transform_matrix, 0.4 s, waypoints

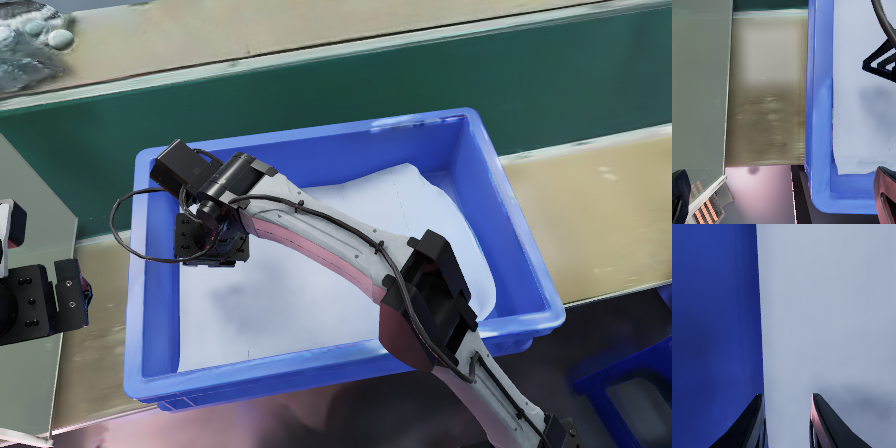R 379 149 121, 15 40 -91, -7 -91 -41, 26. L 268 292 305, 47 -1 -88, -2 -100 0, 98. Camera 4 26 788, 50 -12 -86, -24 -97 0
right matrix: 0.987 -0.070 0.145 0.379 -0.123 -0.909 0.399 0.149 0.104 -0.412 -0.905 0.121; gripper: 0.026
left matrix: 0.881 -0.022 0.472 0.268 -0.022 -1.000 -0.006 0.292 0.472 -0.005 -0.881 0.305; gripper: 0.098

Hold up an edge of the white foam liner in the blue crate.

right matrix: 0.986 -0.069 0.153 0.381 -0.125 -0.909 0.397 0.167 0.112 -0.410 -0.905 0.113
